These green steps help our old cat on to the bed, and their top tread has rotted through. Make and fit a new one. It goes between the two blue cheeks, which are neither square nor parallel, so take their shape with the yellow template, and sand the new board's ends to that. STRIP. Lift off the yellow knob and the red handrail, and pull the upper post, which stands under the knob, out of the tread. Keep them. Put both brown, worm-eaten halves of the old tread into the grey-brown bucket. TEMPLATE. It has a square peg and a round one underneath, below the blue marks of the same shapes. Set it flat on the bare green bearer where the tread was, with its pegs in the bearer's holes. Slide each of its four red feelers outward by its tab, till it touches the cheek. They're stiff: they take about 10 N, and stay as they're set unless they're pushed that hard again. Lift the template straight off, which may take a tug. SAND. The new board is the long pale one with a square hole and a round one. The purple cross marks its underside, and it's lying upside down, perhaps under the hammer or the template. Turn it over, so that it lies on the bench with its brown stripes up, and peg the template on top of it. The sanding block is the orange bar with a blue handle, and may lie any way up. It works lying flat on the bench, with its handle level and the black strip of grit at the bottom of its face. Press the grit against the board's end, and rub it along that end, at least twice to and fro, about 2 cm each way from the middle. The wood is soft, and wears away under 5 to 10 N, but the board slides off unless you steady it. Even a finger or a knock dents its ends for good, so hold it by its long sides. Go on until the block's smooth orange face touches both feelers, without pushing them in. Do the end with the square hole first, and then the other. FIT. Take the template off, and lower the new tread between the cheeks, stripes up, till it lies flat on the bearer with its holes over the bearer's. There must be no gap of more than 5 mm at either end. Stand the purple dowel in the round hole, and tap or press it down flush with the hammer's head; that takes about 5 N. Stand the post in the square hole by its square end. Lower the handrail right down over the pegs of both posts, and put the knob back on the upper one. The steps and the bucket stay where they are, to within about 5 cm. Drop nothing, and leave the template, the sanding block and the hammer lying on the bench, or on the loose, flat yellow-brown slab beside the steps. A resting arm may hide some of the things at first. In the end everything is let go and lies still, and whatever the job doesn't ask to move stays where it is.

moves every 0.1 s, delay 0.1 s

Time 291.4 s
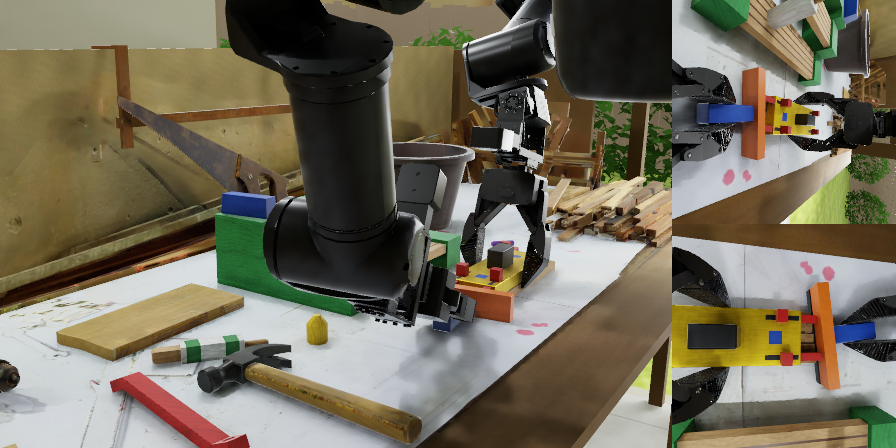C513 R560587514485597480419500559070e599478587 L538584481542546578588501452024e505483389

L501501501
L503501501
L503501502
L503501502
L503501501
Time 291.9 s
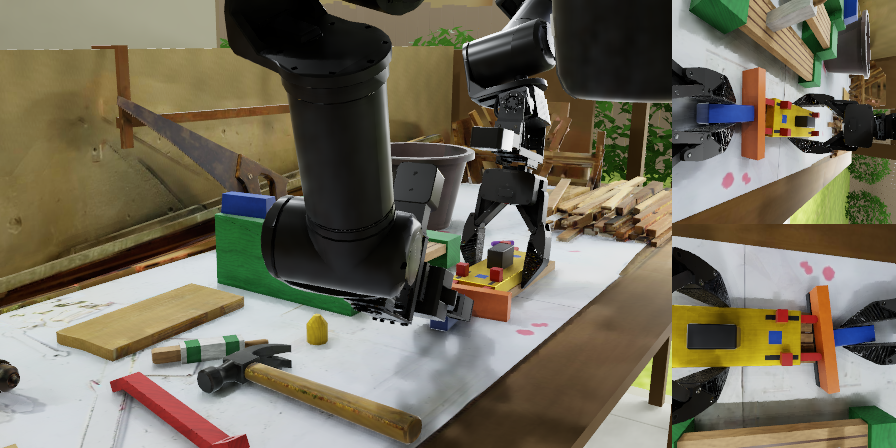C513 R560587514485597480419500559070e599478587 L537584481542546578588501452024e505483389

L503501501
L502501501
L502501501
L503501501
L503501501
L502501501
L502501501
L503501501
L503501501
L502501501
L502501501
L503502502
L504502503
L504502503
L504502503
L504502503
L504502503
L504502503
L504502503
L503502503
L503502502
L504502502
L504502503
L503502503
L503502502
L504502502
R500494500 L501501499
R500488500 L499501496
R498483499 L496501492500502500490
R494481500 L495500489
R494487501 L496501491
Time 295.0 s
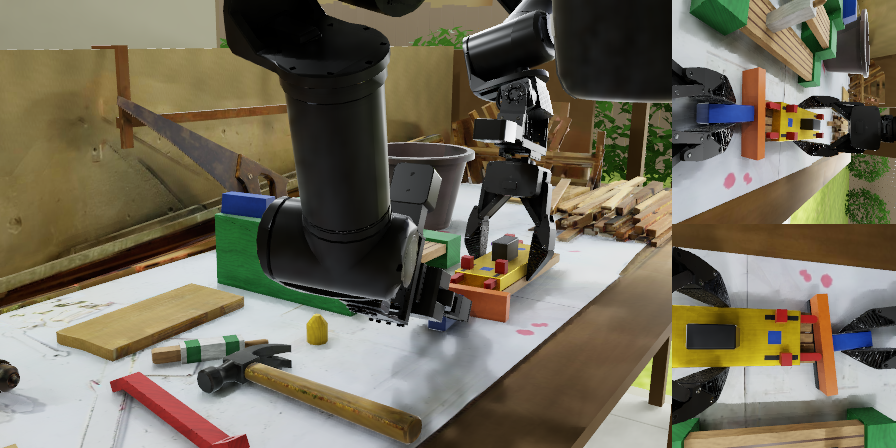C513 R561583514486597480419501559070e599476588 L536584481543546578587501451024e505483390

R497488502499492501490 L497500492499502500490
R499487504500484501490 L497500491
R498485506501481501490 L495500491499502500490
R498485505500480501490 L496499491
R498485504500480501490 L496499491500502500490
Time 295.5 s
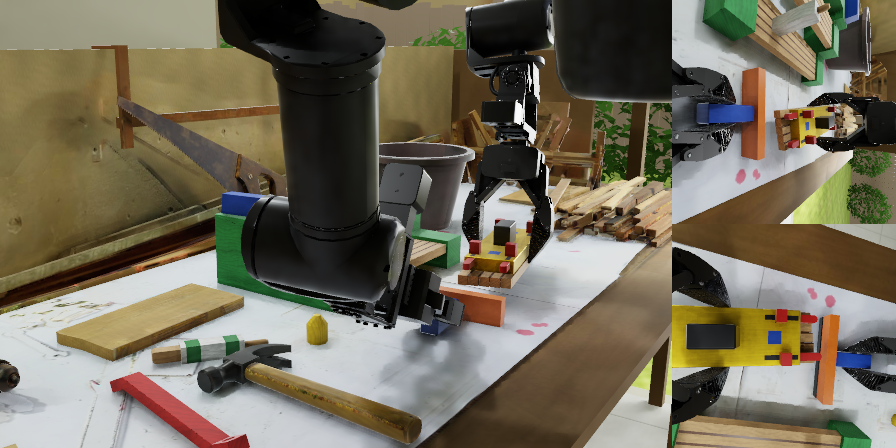C513 R561578515491597476408501540070e596468589 L534584477545547576586501449024e505482389

R500485506501481501490 L496499491
R500487505501480501490 L498499495
R500489505500480501490 L501499497
R499493506500481501490 L502499498
R500497508501481501490 L502499498
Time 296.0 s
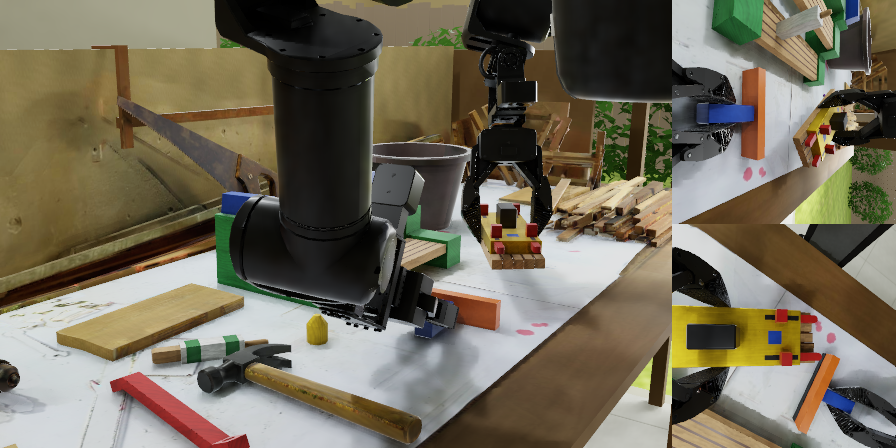C513 R562572516500596473400501505070e590455590 L532584475546547576585501448024e505481388

R500499508501481501490 L502499499
R500499507501481501490 L502499499
R499499507501481501490 L502499499
R499499507501481501490
R499499508501481501490
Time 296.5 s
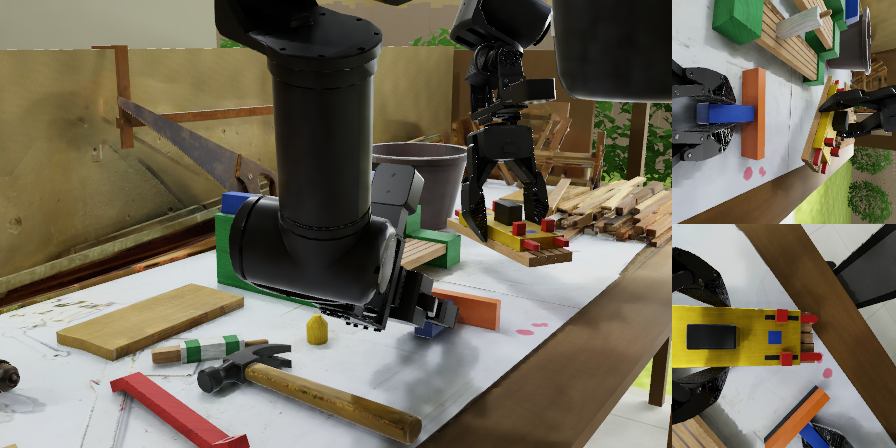C513 R564572518508596474405500469070e584446588 L532583475546547576585501448024e505481388

R499499507501481501490
R499499507501481501490
R499499506501481500490
R499499506501481500490
R498499506501481501490
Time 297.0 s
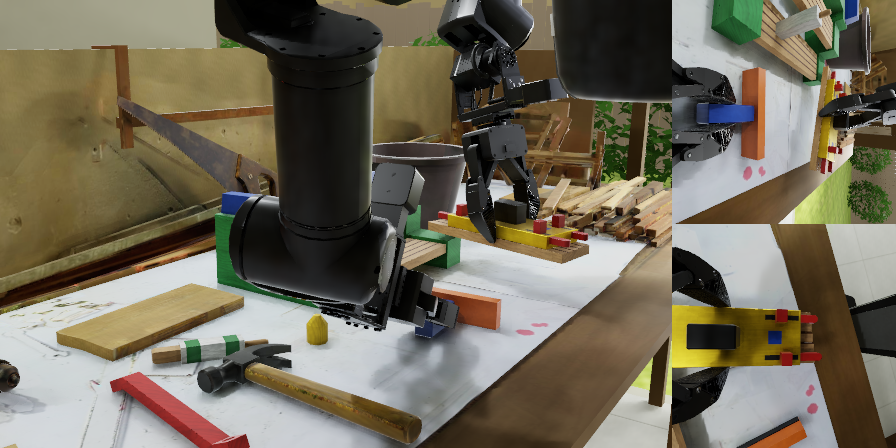C513 R565572520517596479422500438070e578442583 L532583475546547576585501448024e505481388

R499499507500481501490
R499499506500481501490e495499495
R499499507501481501490e496502497
R498499503500482501490
R499499502500482500490
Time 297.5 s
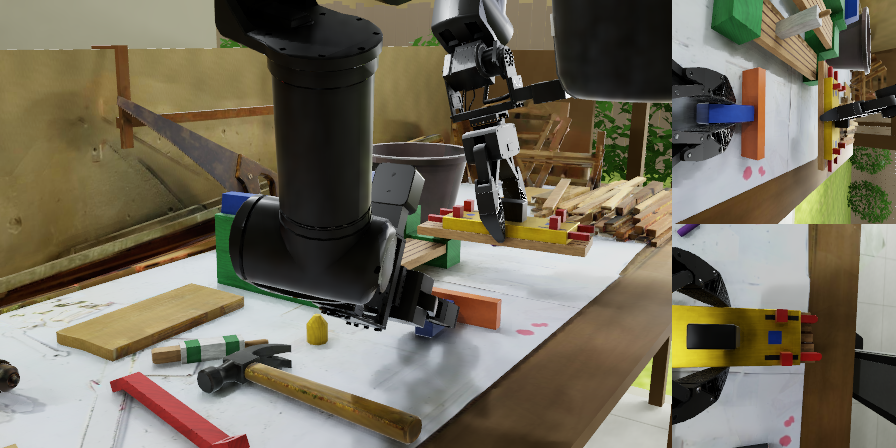C513 R566572523522597487448500414070e574440580 L532583475546547576585501448024e505481388

R499499504500481500490
R498499505500481501490e497506498
R498499505500481501490e500509501
R498499502499482501490
R498499501500482501490
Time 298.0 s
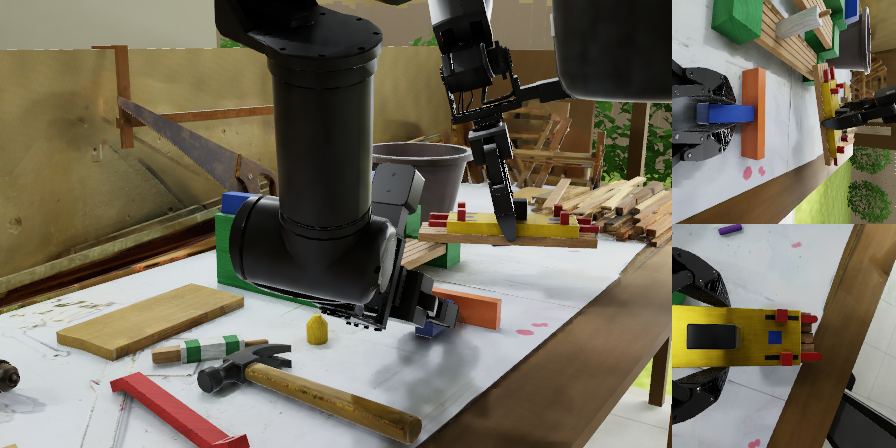C513 R567572526526596495482500402070e571442577 L532583475546547576585501448024e505481388

R499499502500481501490e496508497
R499498503500481500490e500511500
R499499501499482500490
R498499501499482501490
R499499501500481501490e497509497
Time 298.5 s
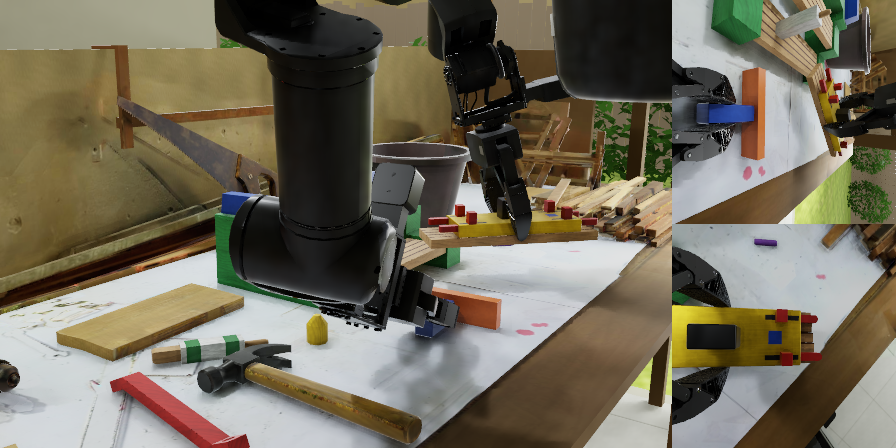C513 R568572528526596505517500401070e568445574 L532583475546547576585501448024e505481388

R499499503500481500490e500512499
R499503499499482500490
R499506501499482501490
R500509501499481500490e498517496
R502510502500481500490e501523498
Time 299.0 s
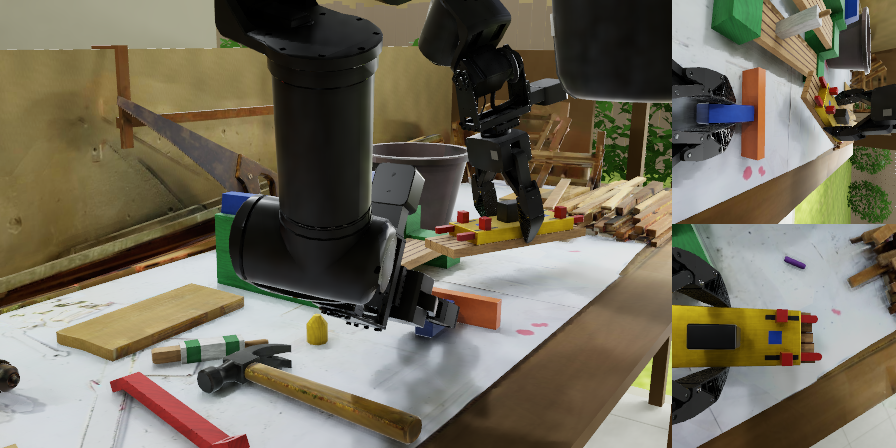C513 R568574531522597514551501414070e565449571 L532583475546547576585501448024e505481388

R501507496499491500490
R501505497499491500490
R500507501499486500490e502516499
R501506501500488500490e505519501
R502507498499491500490
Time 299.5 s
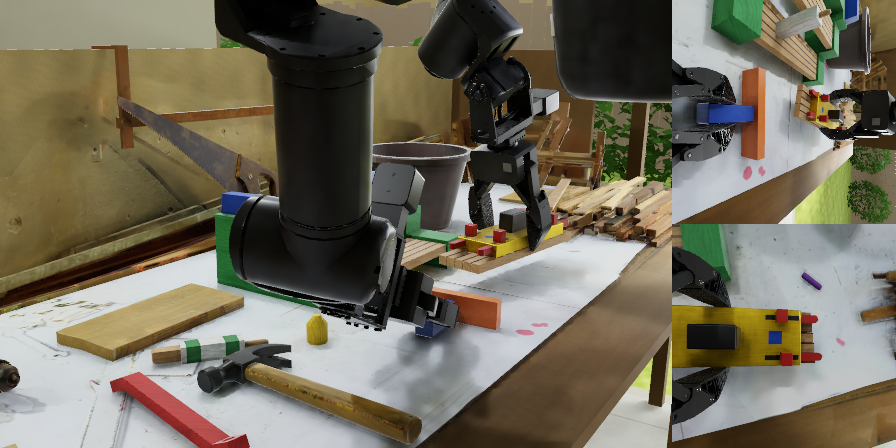C513 R569578532518596519571501430070e566457570 L532583475546547576585501448024e505481388

R499507499499490500490
R500506500500489500490
R501503499500492500490e506516502
R502503499499497499490e510519505
R501506496
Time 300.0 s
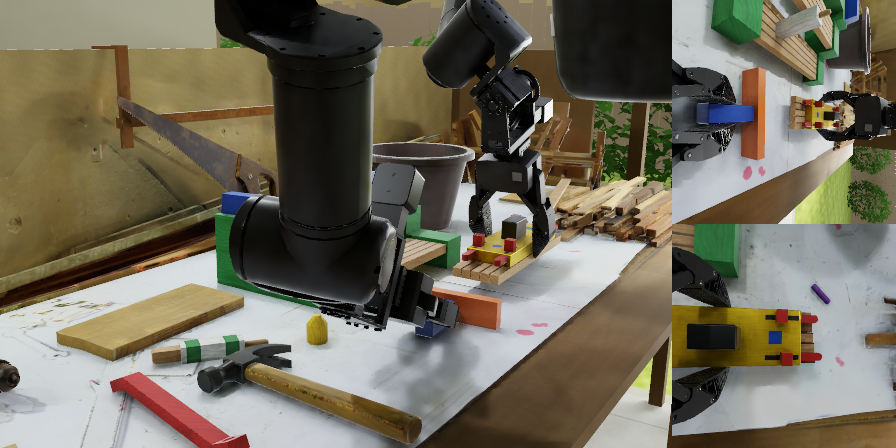C513 R569581533515596522582501442070e567464569 L532583475546547576585501448024e505481388

R499505498
R499504500
R499504500e506512502
R500504500e507513502
R500504497
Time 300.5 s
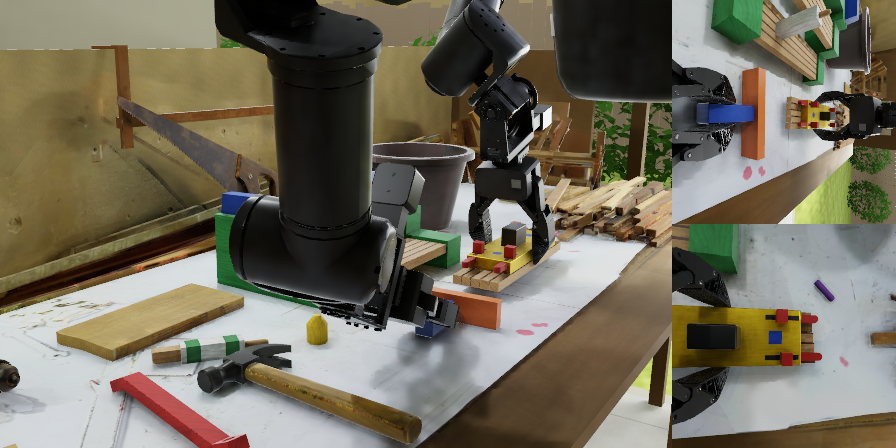C513 R570584533515597521581500442070e569469570 L532583475546547576585501448024e505481388

R499504498
R498504500
R499504499
R500504499
R500504499e504508500
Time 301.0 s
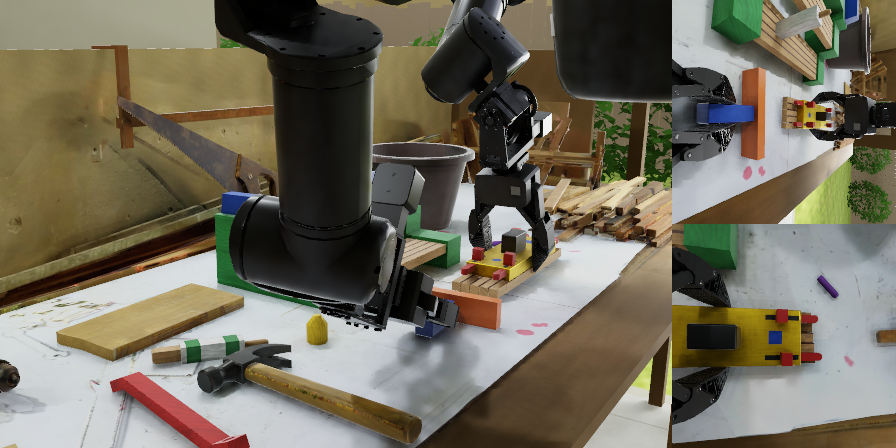C513 R569586532515597521581500441070e570471570 L532583475546547576585501448024e505481388

R500503499e504508500
R499501498
hold
hold
hold
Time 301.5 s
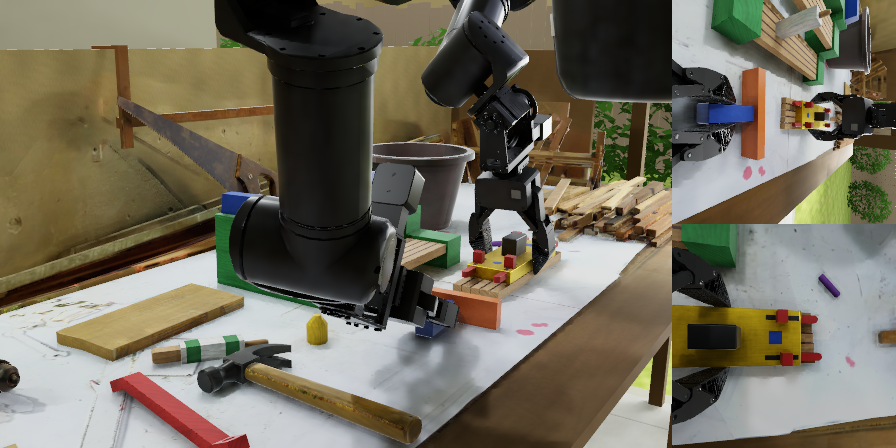C513 R570587532515597521581500442070e571473570 L532583475546547576585501448024e505481388

L503501505
L506501511500501501490
L508501514
L507500515
L506500513
L504500512
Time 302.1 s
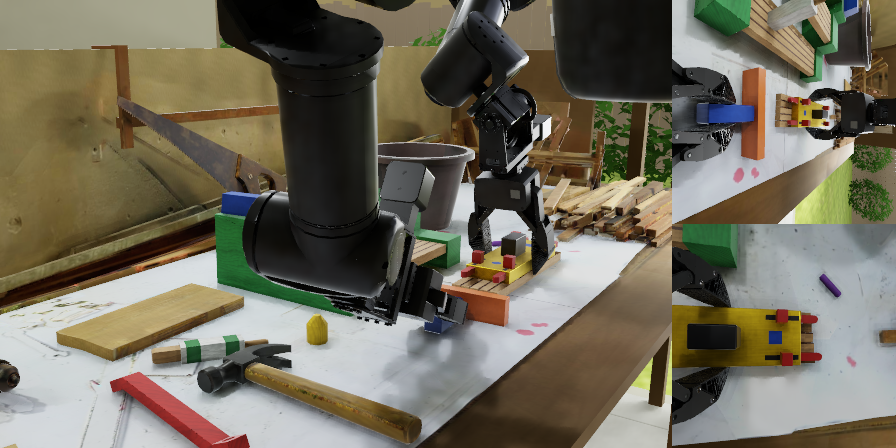C513 R569587532515597521581500442070e571473570 L536584479547547575585501447024e504482390

L503500510
L501500507
L501500506
L501501507
L501501508
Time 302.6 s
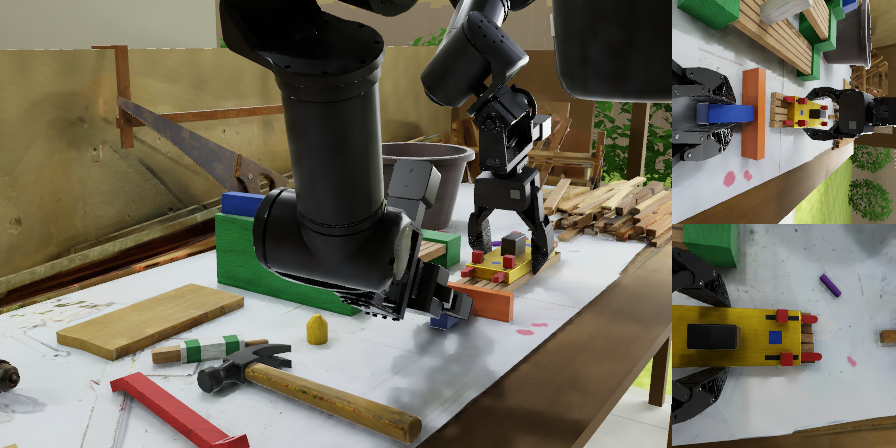C513 R569587532515597521581500441070e571473570 L538584482547547575585501447024e504483391

L501500508
L500500506
L499501504
L499501503
L498501502
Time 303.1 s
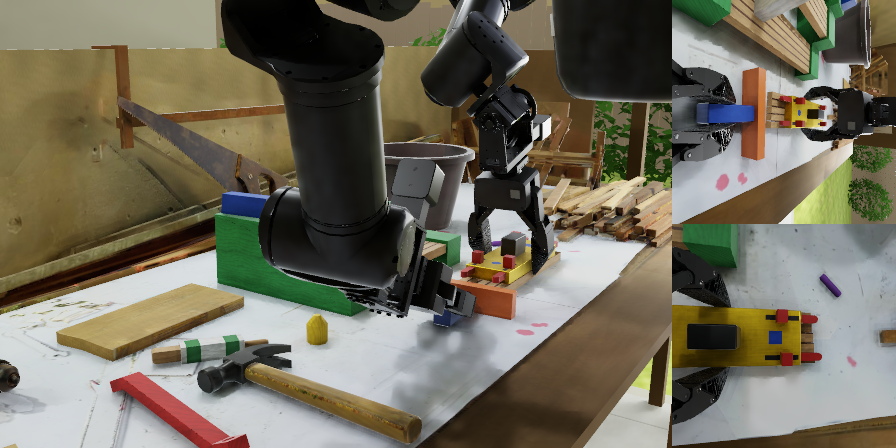C513 R569587532515597521581500441070e571473570 L539584485547547575585501447024e504483391

L498500501
L498501501
L498500501
L498501501
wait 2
L502501505
L505501510
L507501513
L508501513500501500490
L508501512
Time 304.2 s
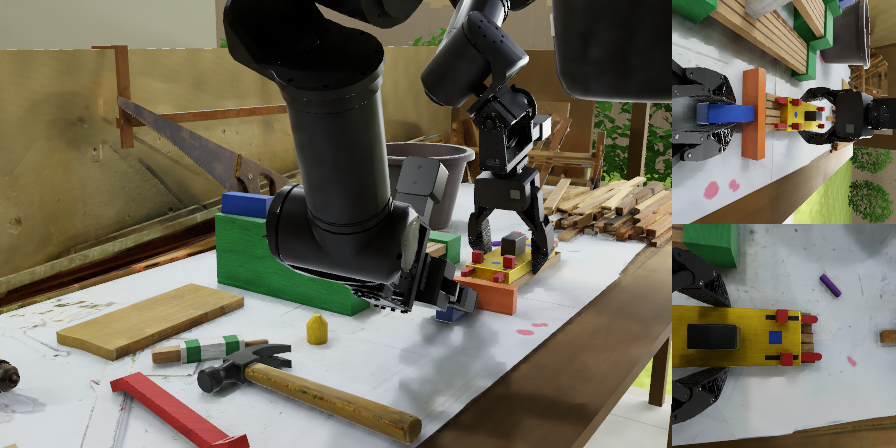C513 R569587532515597521581500441070e571473570 L541584489546547575585502447024e504485393

L508501512
L507501509
L506501507
L512500498
L518501491
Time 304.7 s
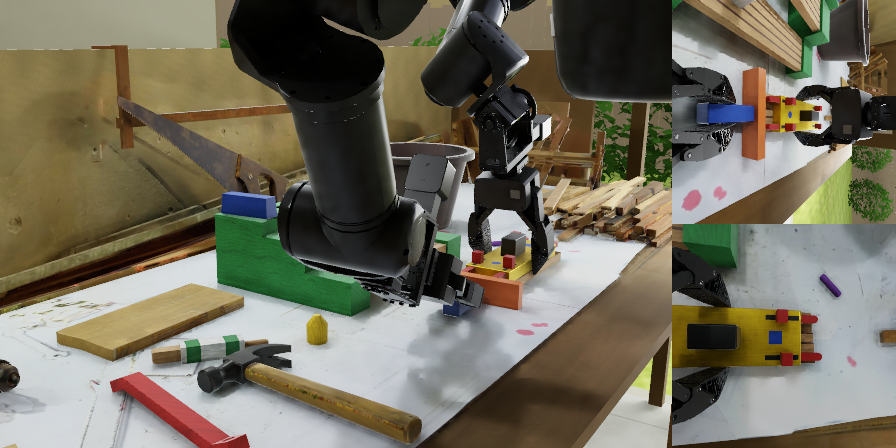C513 R569587532515597521581500441070e571473570 L544584494546547575584502447024e504486395

L520501490
L519502490
L510502495
L503502499
L494502505
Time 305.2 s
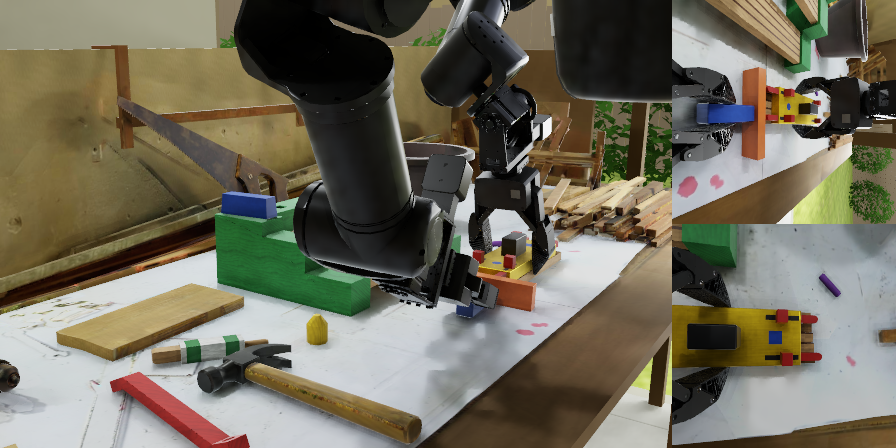C513 R569587532516597521581500441070e571473570 L548583492546547576585503447024e504486394

L486501510
L479501514
L475501516
L481501512
L487501508
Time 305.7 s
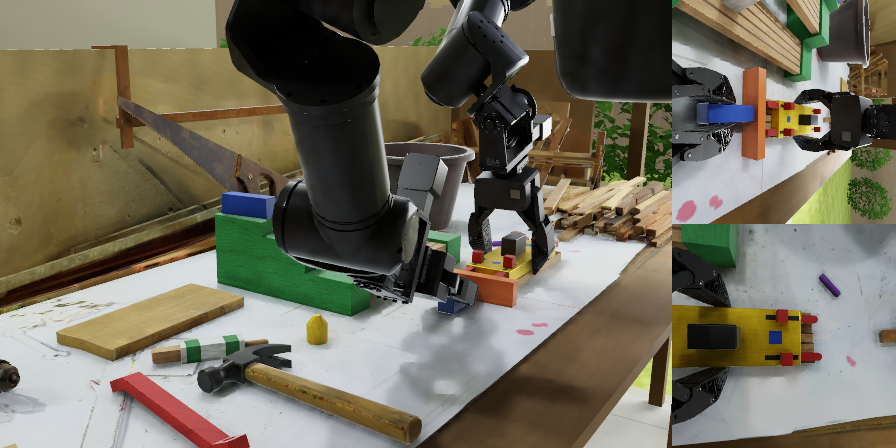C513 R569587532515597521581500441070e571473570 L542584497548547575584501446024e503487397

L496501502
L502501498
L511501493
L519501489
L526501485
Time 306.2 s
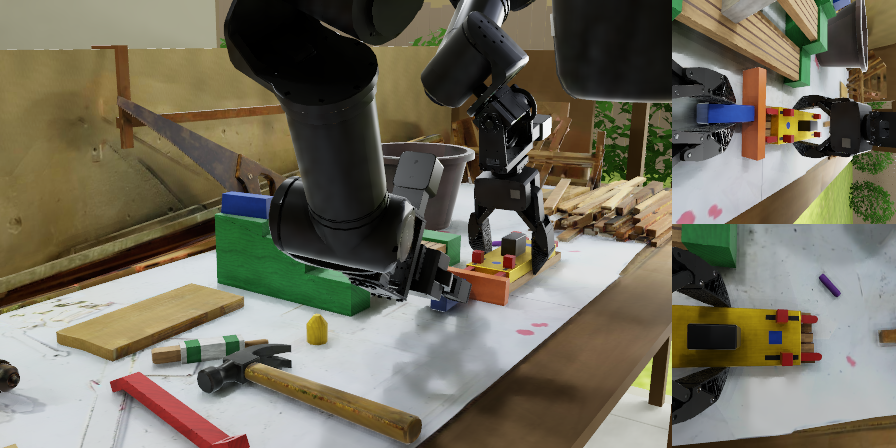C513 R569587532515597521581500441070e571473570 L541583497546547576585503447024e503487397

L528502483
L523502486
L517501490
L508501496
L501501500
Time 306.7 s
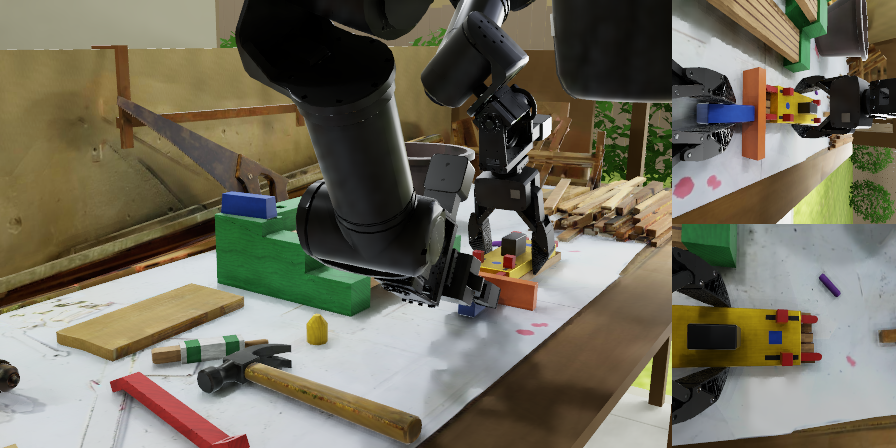C513 R569587532516597521581500441070e571473570 L549584493546547576585503447024e504487394

L491501506
L484501511
L478501515
L476500516
L481500512
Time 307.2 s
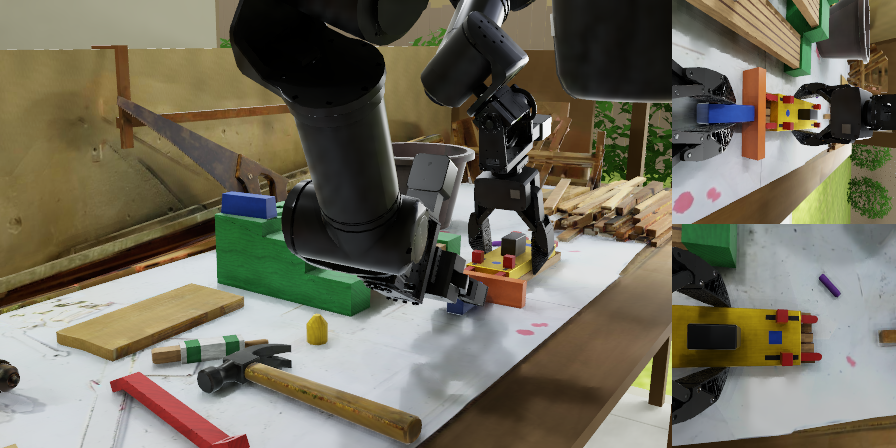C513 R569587532515597521581500441070e571473570 L544584496548547574584501446024e503487396

L487500509
L498501502
L504501498
L512500493
L519501489
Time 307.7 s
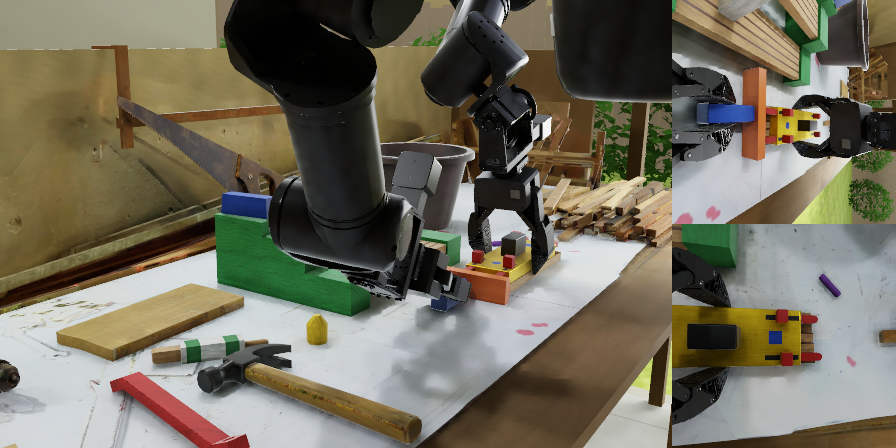C513 R569587532515597521581500441070e571473570 L540584498546547575584503447024e503487397

L526501486
L528501484
L521502488
L515502491
L512501493
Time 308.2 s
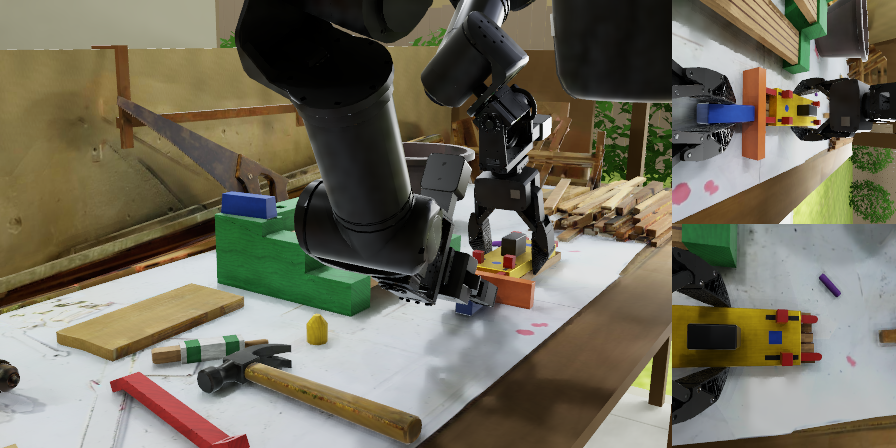C513 R569587532515597521581500441070e571473570 L548584494546547576585503447024e504487395

L508501496
L502501500
L497501503
L495501504
L493500505
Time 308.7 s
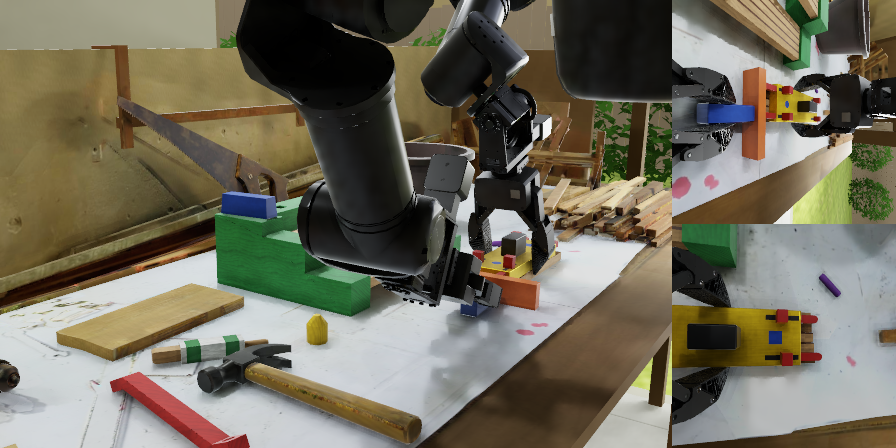C513 R569587532515597521581500441070e571473570 L549584493547547575584501446024e504487395

L491500506
L491500507
L493500505
L494500504
L495500504
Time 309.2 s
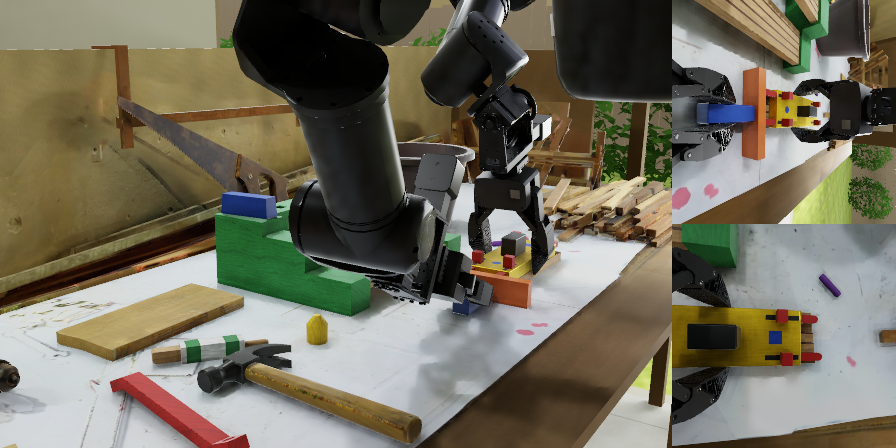C513 R569587532515597521581500441070e571473570 L547584495547547575584501446024e504487396

L498500502
hold
hold
L489501507
L479502514500500499490
L478502514
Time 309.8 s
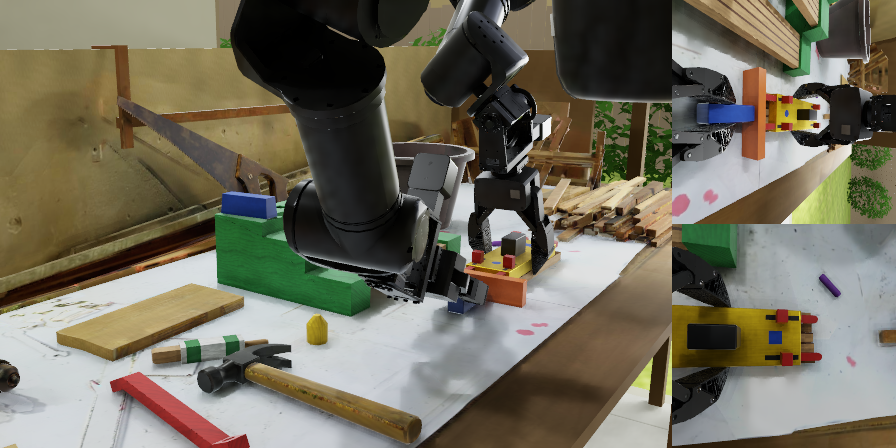C513 R569587532515597521581500441070e571473570 L544584497548546574584500445024e503488397

L484502509
L497502500
L502501497
L510501492
L518502487
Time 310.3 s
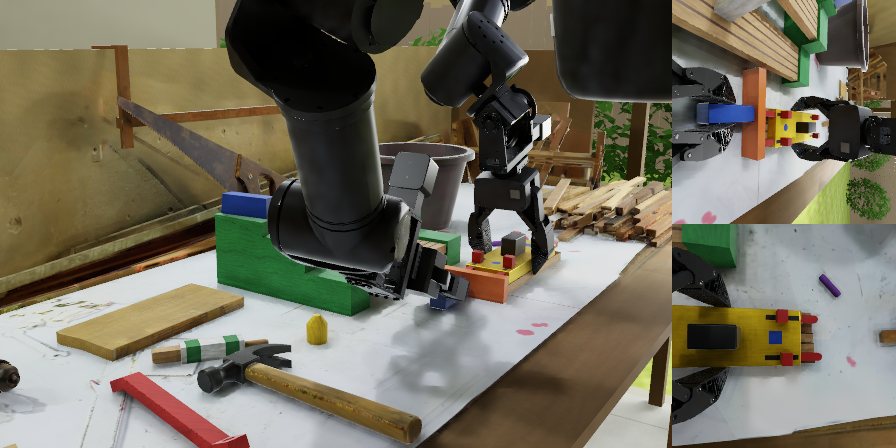C513 R569587532515597521581500441070e571473570 L540584500547546575584502446024e503488399

L525502484
L528502482
L523502485
L518502488
L507502494
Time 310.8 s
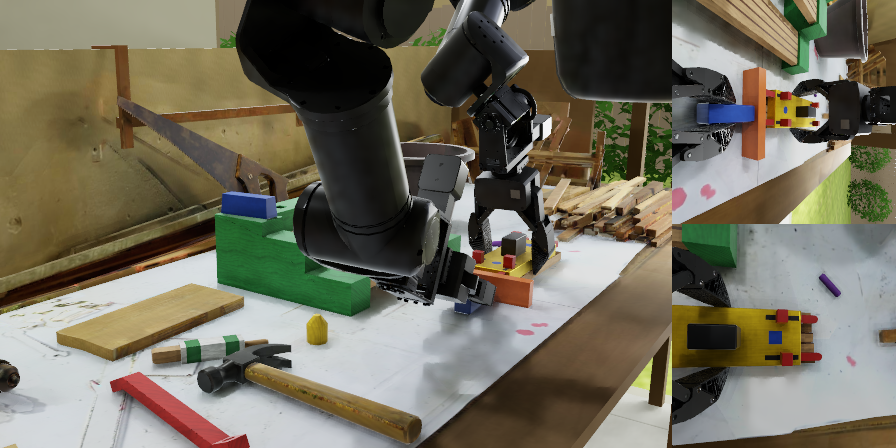C513 R569587532515597521581500441070e571473570 L548584495546546576585502447024e504488396

L501502498
L495502502
L492501504
L490501505
L491501504
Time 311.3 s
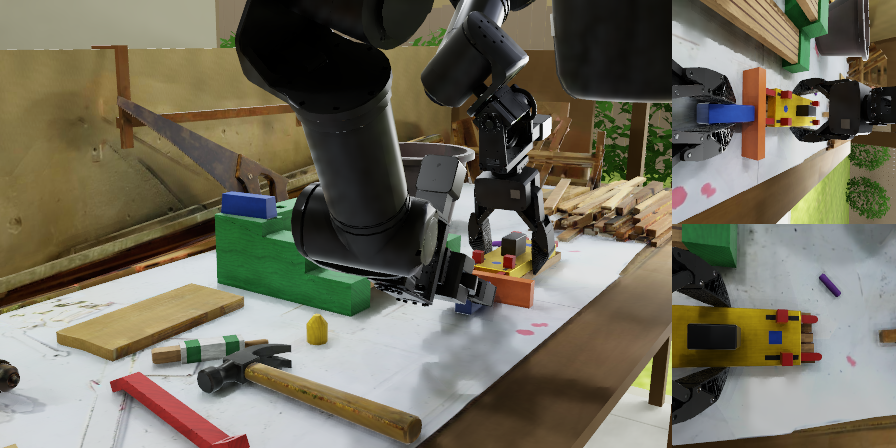C513 R569587532515597521581500441070e571473570 L547584496548546575584501446024e504488396

L493501503
L495501502
L498502502
L501502502
L502502503
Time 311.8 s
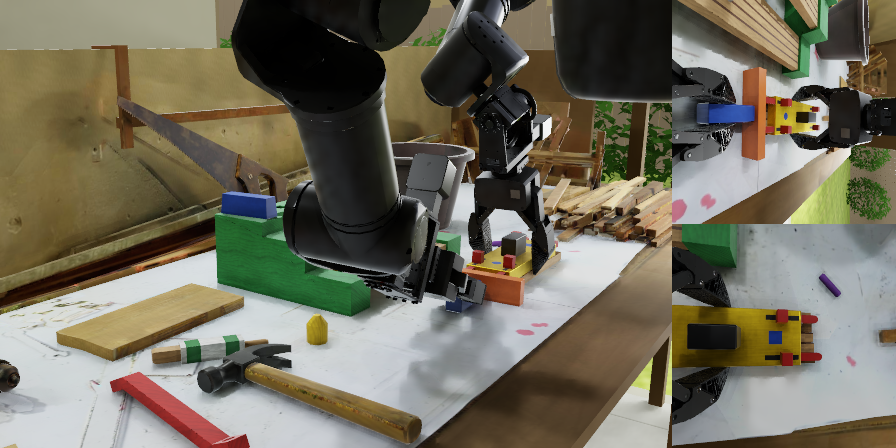C513 R569587532516597521581500441070e571473570 L545584497548546575584501446024e504488397

L502502503
L502502503
L502502502
L501502501
L501502501
L501502501
L501502501
L501502501
L501502501
L501502501
L501502501
L501502501
L501502501
L501502501
L502502502
L503502503
L502502503
L502502502
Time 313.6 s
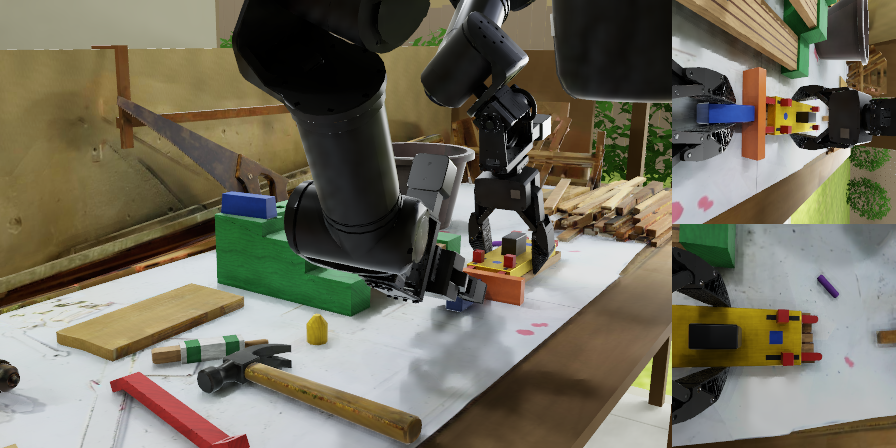C513 R570587533516596521581500442070e571473570 L545584498548546575584501446024e504488397

R500500498 L497501493
R500500498 L492501486
R499500498 L490500482
L494501488
L497500490
L497500489
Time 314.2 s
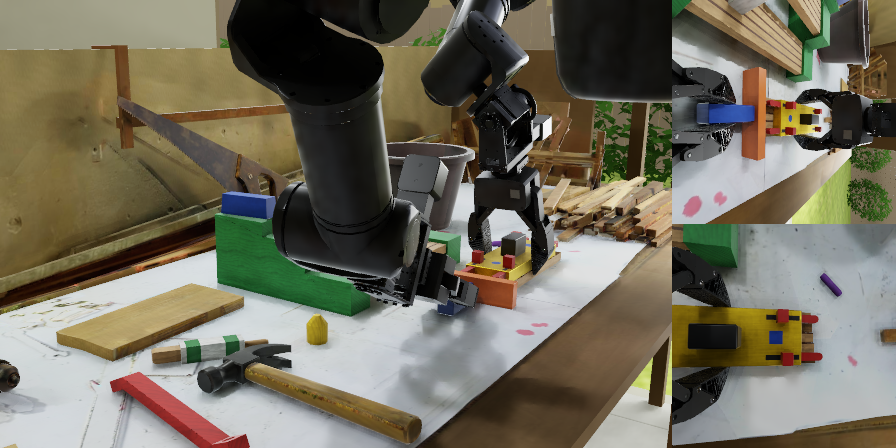C513 R569587532515597520581500441070e571473570 L542584494547546575584501446024e504487395

L496500489
L498500491
L498500492
L499500491
L499500491
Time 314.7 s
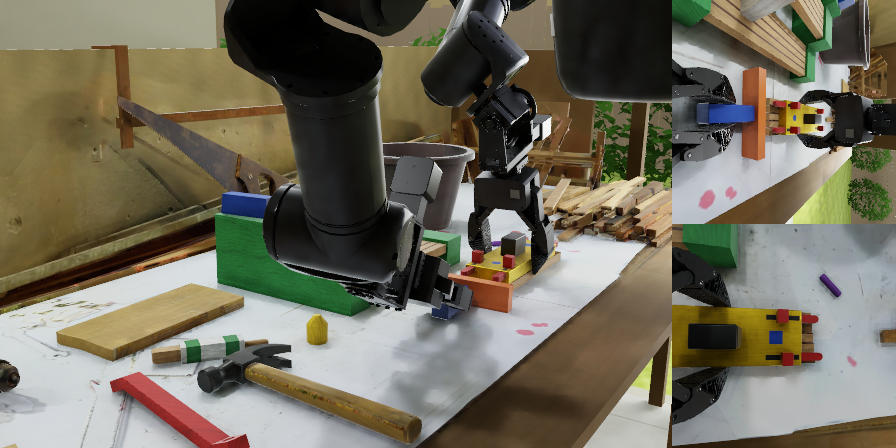C513 R569587532515597521581500441070e571473570 L539584491547547575584501446024e504486394

L499499492
L500499495
L502500497
L503500498
L502500498
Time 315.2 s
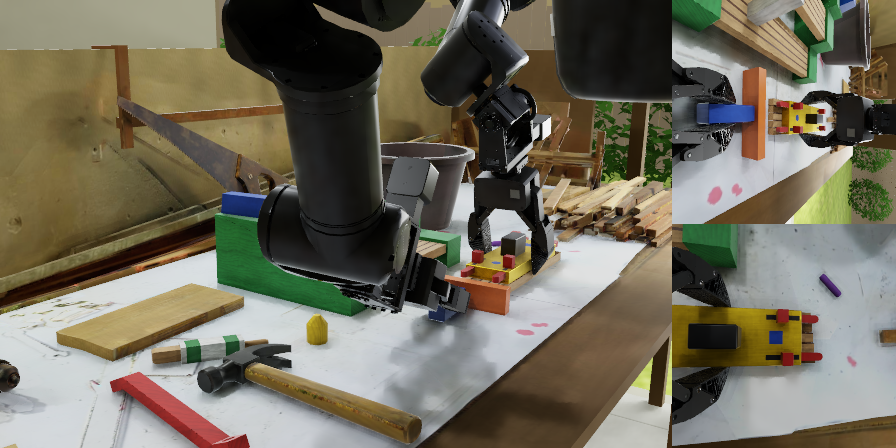C513 R569587532515597521581500441070e571473570 L538584488547547575584501446024e504485393

L502500498
L503500498
L502500499
L502500499
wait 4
L500499500500500500527
L500499500500500500527
L500500500500500500522
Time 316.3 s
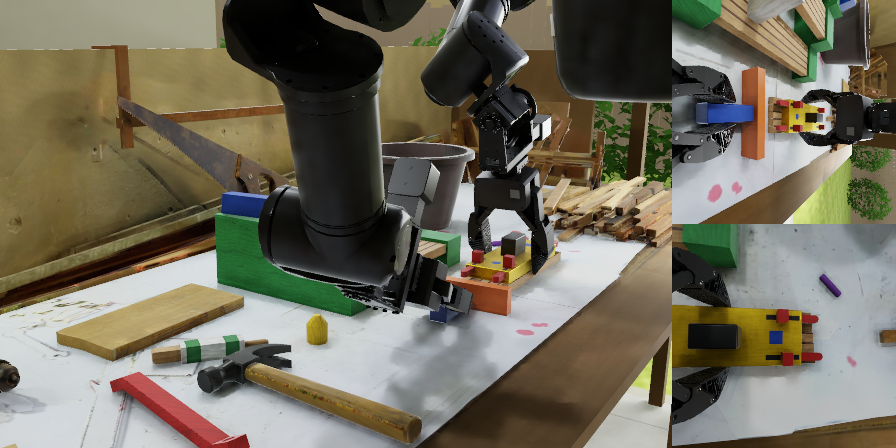C513 R569587532515597521581500441070e571473570 L539584488547546575584501446034e504485393

L500501500500500500509
hold
hold
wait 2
L500490500
L500480500
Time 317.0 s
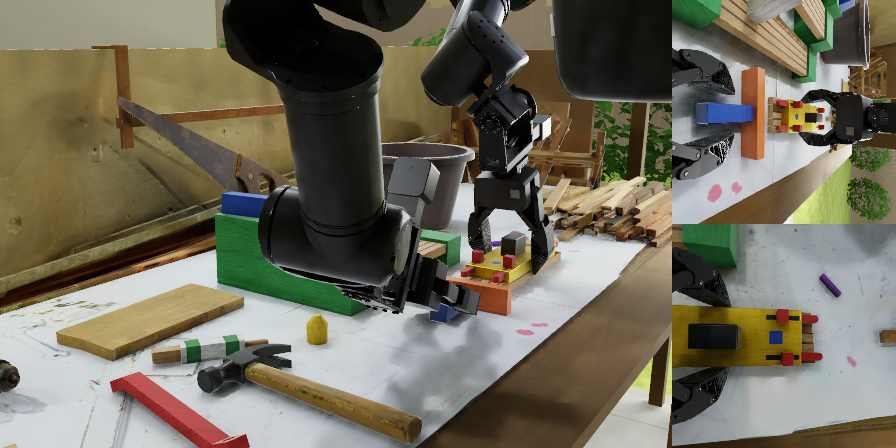C513 R569587532515597521581500441070e571473570 L539583488547546575584501446049e504483392

L494471496497493502500
L489468492494486504500
L487469485493483503500
L484474480493483502500
L481480476492484502500
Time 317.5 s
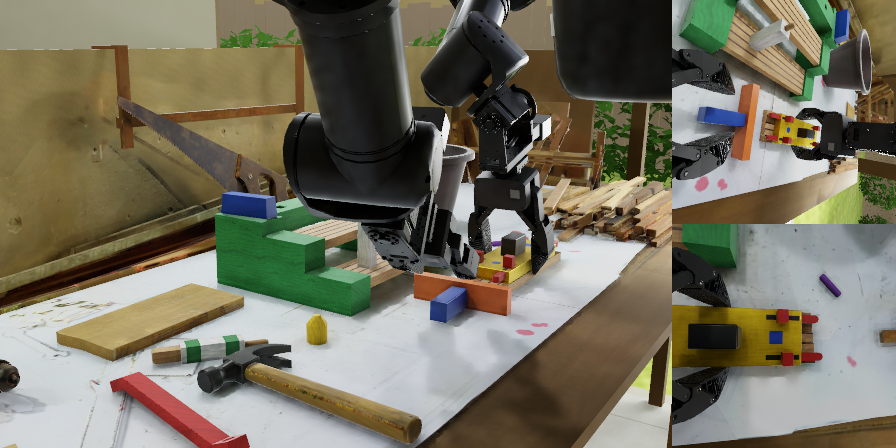C513 R569587532515597521581500441070e571473570 L533570482527556578594501467049e506467379

L481484474492484502500
L480487473492484501500
L480490472492484500500
L478492473492483501500
L478494473492483500500
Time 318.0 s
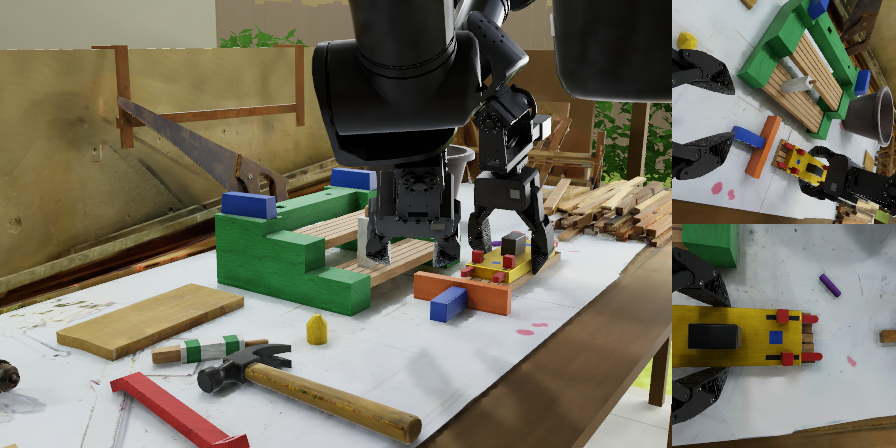C513 R569587532515597521581500441070e571473570 L522564470505567574600501493049e511452370

L479495473492484499500
L477496472491484499500
L477497472491484499500
L475497474492484499500
L475498475493484498500
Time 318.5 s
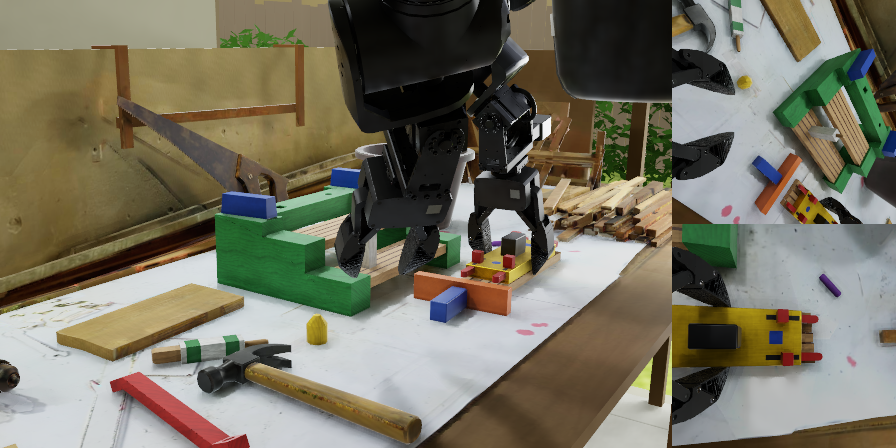C513 R569587532515597521581500441070e571473570 L511563455485578561597499524049e516442367

L474499475493484498500
L474501475493484498500
L474502476493484498500
L473505476493484497500
L473507477493484496500
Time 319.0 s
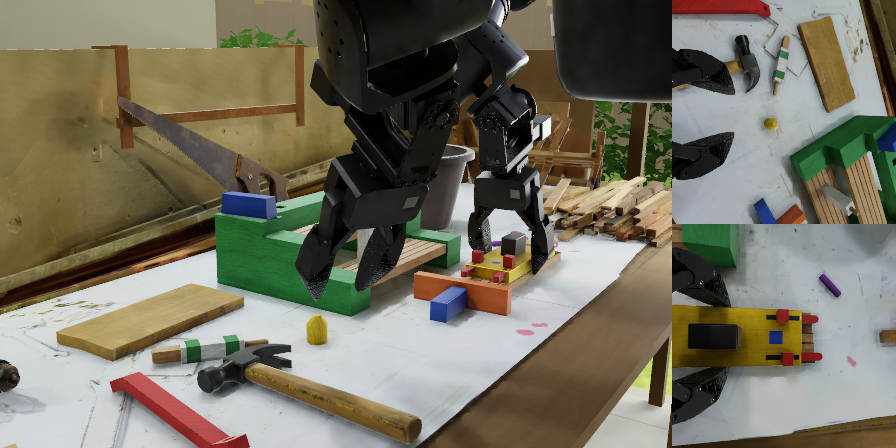C513 R569587532515597521581500441070e571473570 L499565441475587543585499552049e519437365

L481503487496491499500
L484505492497492499500
L485509489497490497500
L483509489497491498500
L488505493498494499500
